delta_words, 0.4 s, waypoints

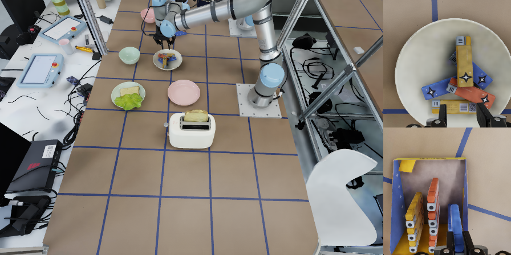R -57 856 1373, -25 96 -10, 34 0 -94, 12. L -119 890 1088, 5 100 6, -100 5 1, 38. Camera 999, 5 87 49, 100 -5 0

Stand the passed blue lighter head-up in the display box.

R left 2 down 36 away 4 tipaway 0 close 12 L left 9 down 24 near 25 tipaway 5 cw 1 tipright 4
